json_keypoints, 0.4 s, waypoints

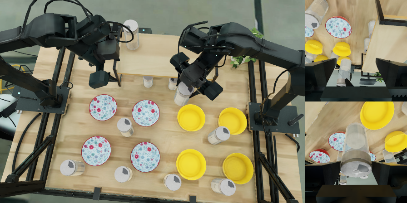R 11 -84 252, -37 34 -86, -66 -75 -1, 56. L 55 158 270, -1 -54 -84, 100 7 -5, 79. Camera -272 15 926, 32 1 -95, 8 -100 2
{"right": {"points": [55.3, -125.2, 355.4, 35.7, -56.1, 252.1, -14.5, -112.5, 251.5]}, "left": {"points": [56.2, 222.7, 371.2, 104.3, 161.7, 267.4, 6.2, 154.6, 272.8]}}

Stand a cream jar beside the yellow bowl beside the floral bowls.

{"right": {"points": [2.4, -92.9, 309.4, -50.8, -59.3, 205.8, -60.1, -92.0, 205.5]}, "left": {"points": [99.5, 191.9, 388.7, 173.9, 176.6, 283.3, 100.0, 109.7, 288.0]}}
